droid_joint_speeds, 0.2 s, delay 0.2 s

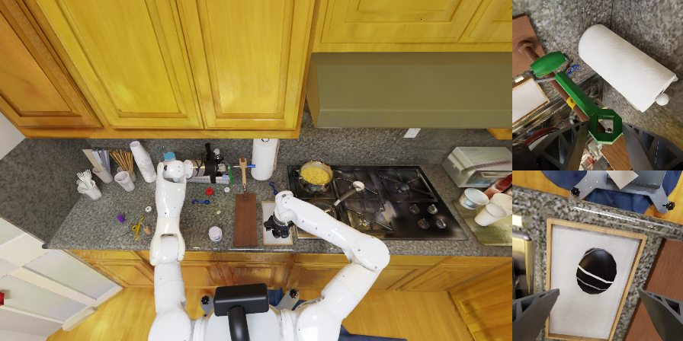R joints 17 -38 -5 -108 0 -44 84, 430 -165 116, 21 3 -98, -11 99 1, 73. L joints 7 -71 -64 -45 -166 8 80, 684 65 301, 49 -71 -51, 71 -2 71, 29. Camera -87 -37 1111, 67 -4 -74, -6 -100 -1

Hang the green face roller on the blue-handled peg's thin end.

[0.00, 0.00, 0.00, 0.00, 0.00, 0.00, 0.00, 0.07, 0.01, -0.06, 0.01, -0.05, 0.02, -0.08, -0.03, 1.00]
